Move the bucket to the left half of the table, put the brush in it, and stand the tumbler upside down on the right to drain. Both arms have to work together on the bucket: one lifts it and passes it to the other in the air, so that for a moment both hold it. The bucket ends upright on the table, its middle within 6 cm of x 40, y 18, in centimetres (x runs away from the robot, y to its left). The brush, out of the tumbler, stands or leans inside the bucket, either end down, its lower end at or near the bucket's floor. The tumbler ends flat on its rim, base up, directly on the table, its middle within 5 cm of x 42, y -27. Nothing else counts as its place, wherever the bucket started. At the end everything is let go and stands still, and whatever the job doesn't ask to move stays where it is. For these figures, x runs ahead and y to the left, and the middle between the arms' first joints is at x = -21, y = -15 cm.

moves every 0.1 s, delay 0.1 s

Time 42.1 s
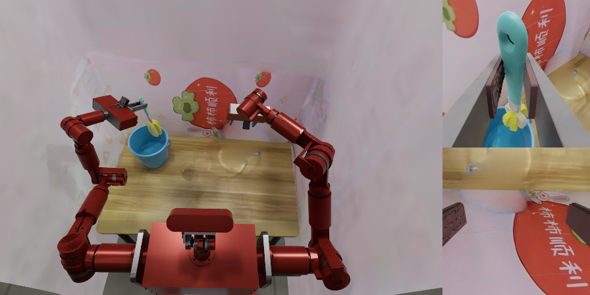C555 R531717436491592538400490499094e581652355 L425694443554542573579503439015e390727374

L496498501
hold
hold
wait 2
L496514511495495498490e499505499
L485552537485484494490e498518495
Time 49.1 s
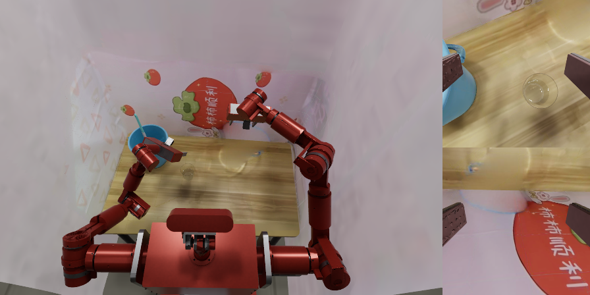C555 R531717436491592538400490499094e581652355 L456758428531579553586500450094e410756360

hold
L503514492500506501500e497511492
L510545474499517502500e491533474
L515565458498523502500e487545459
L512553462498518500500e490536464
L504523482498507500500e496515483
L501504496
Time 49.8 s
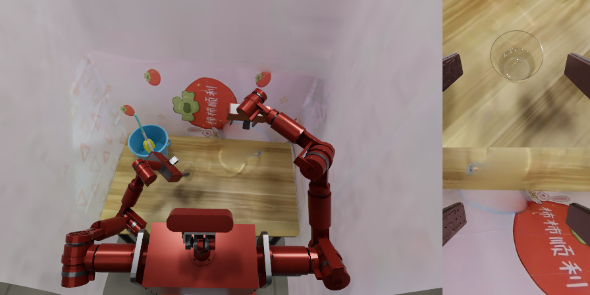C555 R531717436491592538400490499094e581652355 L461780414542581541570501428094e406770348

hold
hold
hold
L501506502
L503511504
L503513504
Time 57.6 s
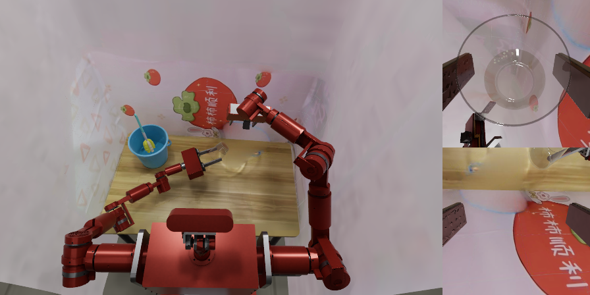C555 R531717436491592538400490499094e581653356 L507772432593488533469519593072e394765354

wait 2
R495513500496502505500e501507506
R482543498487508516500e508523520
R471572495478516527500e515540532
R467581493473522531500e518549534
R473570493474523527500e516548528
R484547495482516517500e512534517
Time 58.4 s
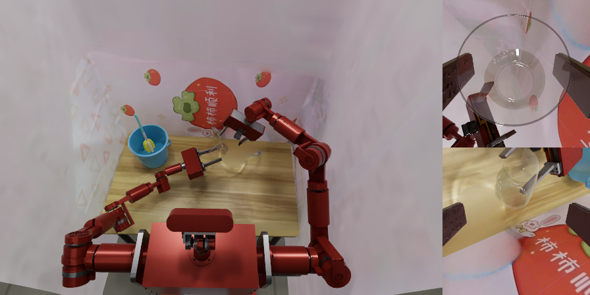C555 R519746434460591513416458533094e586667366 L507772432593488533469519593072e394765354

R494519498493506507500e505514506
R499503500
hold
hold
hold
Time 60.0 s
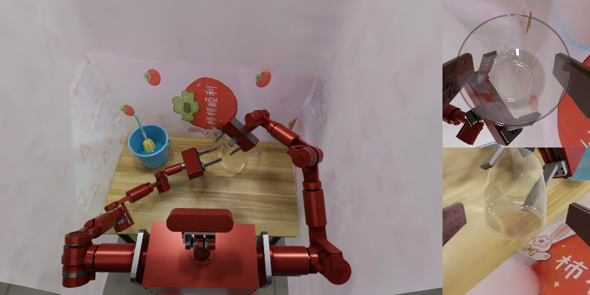C555 R513761435451587508425453546094e586680372 L507772432593488533469519593072e394765354

R498504500
R498504500
R498504500
R499503500
R499503500
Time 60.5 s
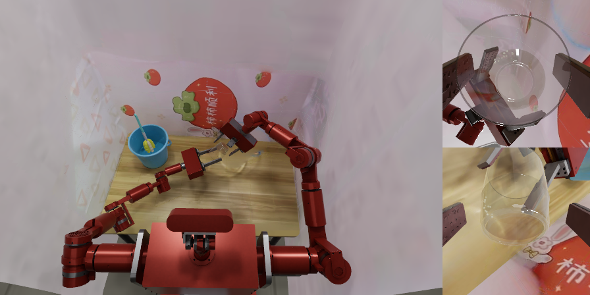C555 R511763435451587509425453546094e585682372 L507772432593488533469519593072e394765354

R499502501
R499503500
R499502500
R499502500
R499502500
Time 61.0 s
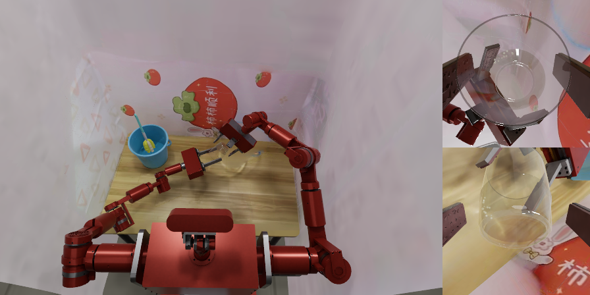C555 R511765435451587508425453546094e584683373 L507772432593488533469519593072e394765354

R499503500
R499502500
R499502500
R499502500
R499503500
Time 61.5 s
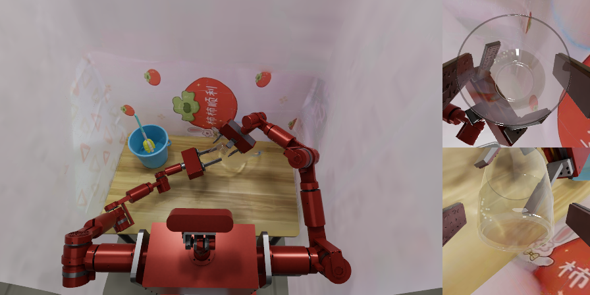C555 R510766435451587508425453546094e584684373 L507772432593488533469519593072e394765354

R499502500e502506502
R499502500
R498500500500500500460
R500500500500500500460
R500500500500500500460
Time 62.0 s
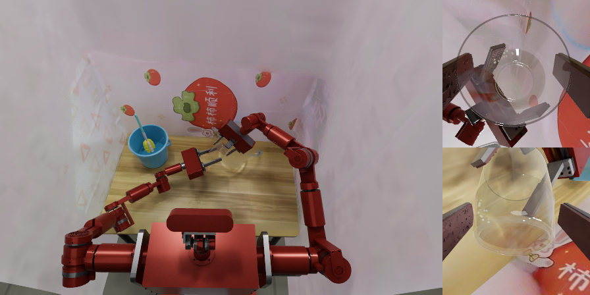C555 R510767435451587509425453546072e584685373 L507772432593488533469519593072e394765354

R500500500500500500460
R500500500500500500460
R500500500500500500460
hold
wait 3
L500500500500500500523
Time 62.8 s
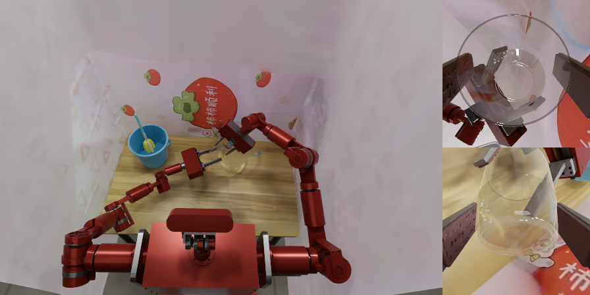C555 R510767435451587508425453546066e584685373 L507772432593488533469519593072e394765354

L500500500500500500523
L500500500500500500516
hold
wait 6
L484502494e487507491
L453507483e463517474
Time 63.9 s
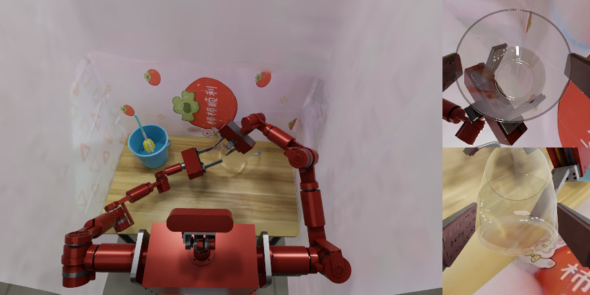C555 R510767435451587508424453546066e584685373 L506771431593487533470519593094e393765353

L448510481e460516471
L474506490e480507485
L495502498
hold
hold
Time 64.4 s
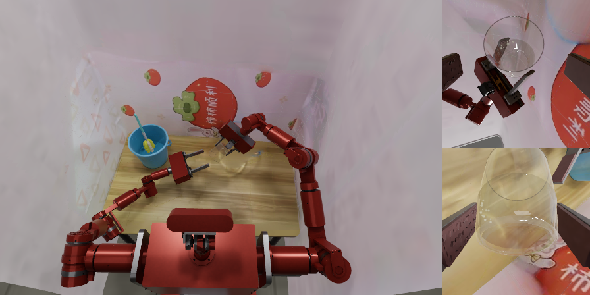C555 R510767435451587508424453546066e584685373 L491773426593487533469519593094e382770345

hold
R504506504503498498490e499501500
R514520515512491492490e498502500
R526534525522483485490e497503500
R533541530528475480490e497503500
R532539529530467477490e496504500
R525534523528463477490e495505500
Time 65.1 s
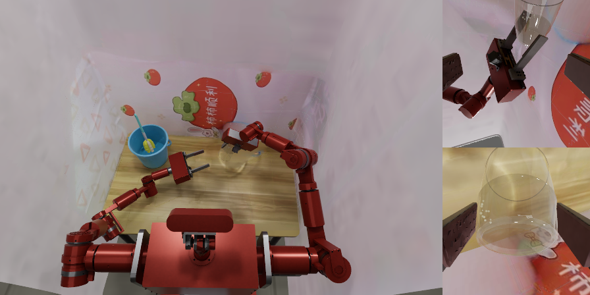C555 R522782446467590528406465503066e583686373 L491773426593487533469519593094e382770345

R516528513524464480490e496504500
R508522505517469484490e497503500
R503513500509480490490e497502500
R501504500503494497490e499500500
hold
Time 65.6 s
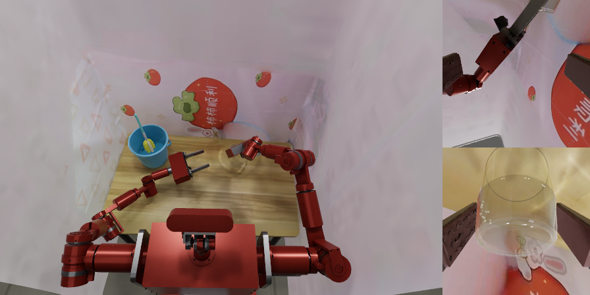C555 R528793451474587542414499448066e581688374 L491773426593487533469519593094e382770345

hold
hold
hold
R500503500
R500505500
R500505500
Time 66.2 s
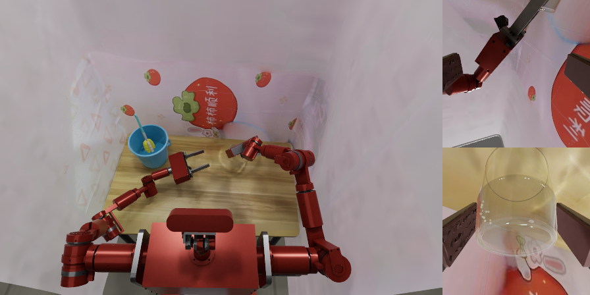C555 R528794451474587542415500448066e581688374 L491773426593487533469519593094e382770345

R500504500
R500504500
R500504500
R500503500
R499503500
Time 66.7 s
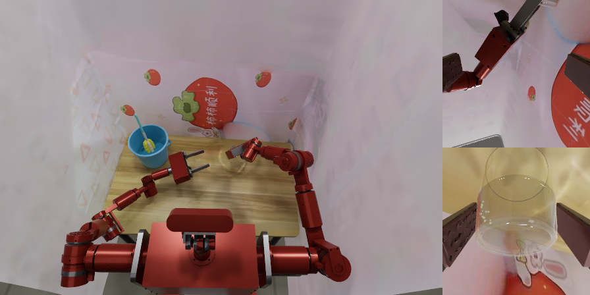C555 R528796451474587542415500448066e581690374 L491773426593487533469519593094e382770345

R500503500
R500503500501499500490e505504502
R500502500e505504502
R500502499
R500502500
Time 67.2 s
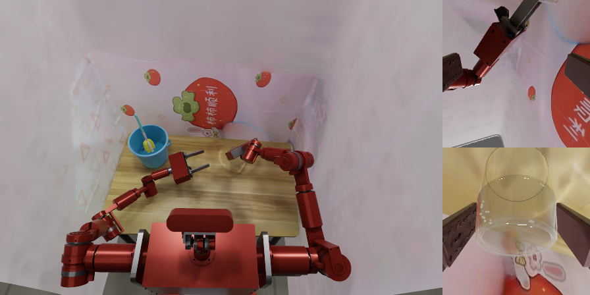C555 R527798451474587543415501447066e581692374 L491773426593487533469519593094e382770345

R500503500
R500503500
R500502500
R500502500
R500502500
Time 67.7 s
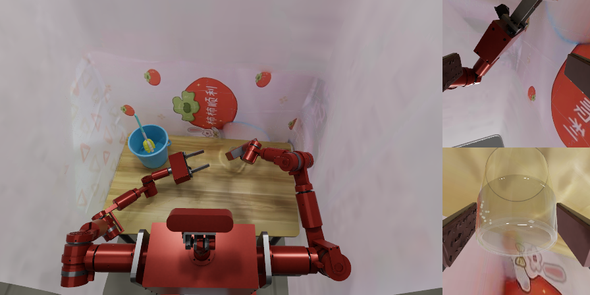C555 R527799451474586543415500447066e581692374 L491773426593487533469519593094e382770345

R500502500
hold
hold
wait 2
R500500500500500500529
R500500500500500500529
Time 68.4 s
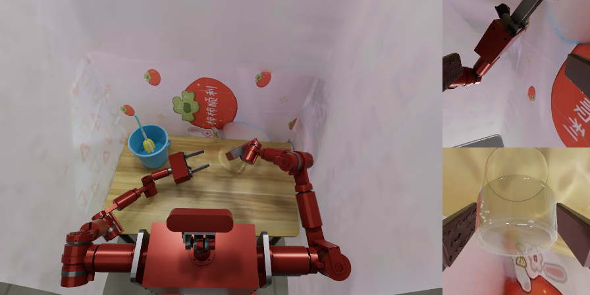C555 R528799452474586543415500447070e581693374 L491773426593487533469519593094e382770345

R500500500500500500522
hold
hold
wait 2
R501494499
R501488498
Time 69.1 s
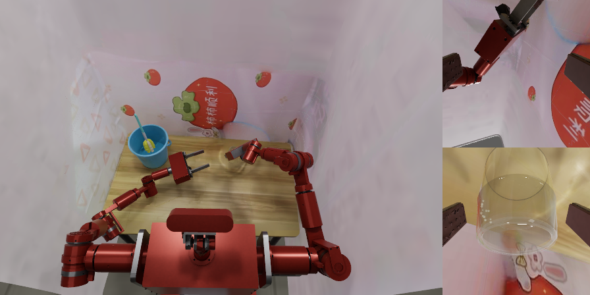C555 R528799451474586543415501447094e581692374 L491773426593487533469519593094e382770345

R501486498
R501492499
R501492499
R502488498
R502486498
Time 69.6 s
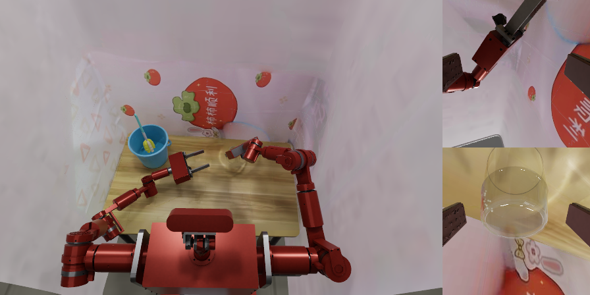C555 R528793450474586543415501447094e582687374 L491773426593487533469519593094e382770345

R501491500
R501492499
R502489497
R502486498
R501492499e508498500
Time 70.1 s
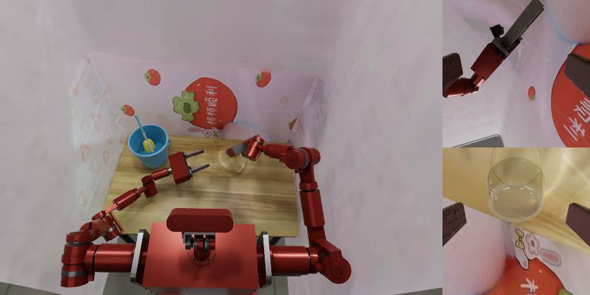C555 R529786449474586543415500447094e584682372 L491773426593487533469519593094e382770345

R501492499e508498500
R502488498
R501487498
R501492499
R501498499
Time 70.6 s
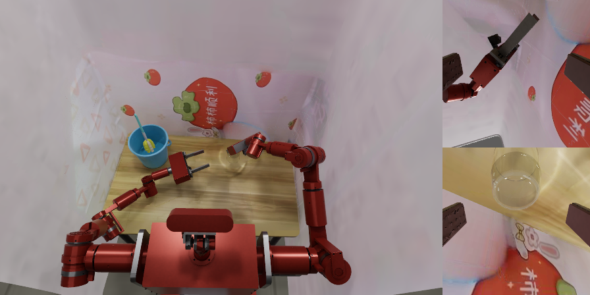C555 R529782449474586543415501447094e587679372 L491773426593487533469519593094e382770345

hold
hold
hold
hold
hold
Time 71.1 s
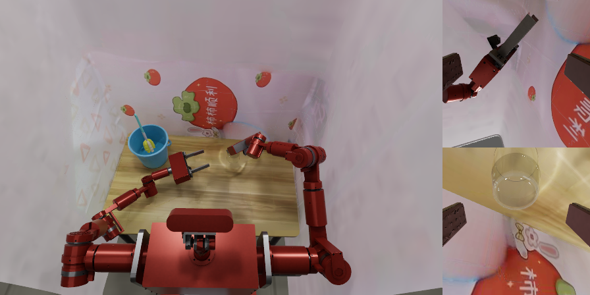C555 R529781448474586543415501447094e587679371 L491773426593487533469519593094e382770345

hold
hold
hold
hold
hold
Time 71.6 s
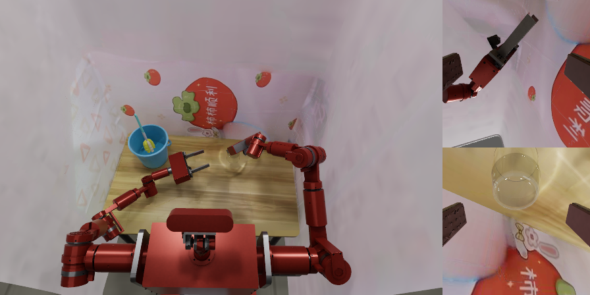C555 R529781448474586543415501447094e587679371 L491773426593487533469519593094e382770345

hold
hold
hold
hold
hold
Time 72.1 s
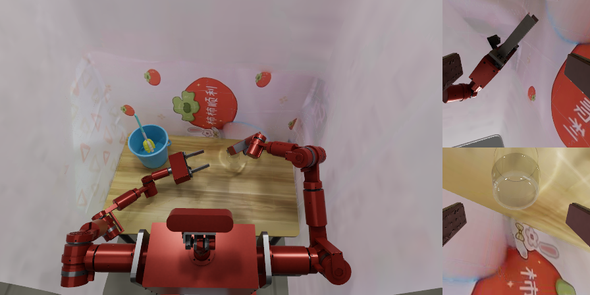C555 R529781448474586543415501447094e587679371 L491773426593487533469519593094e382770345

done
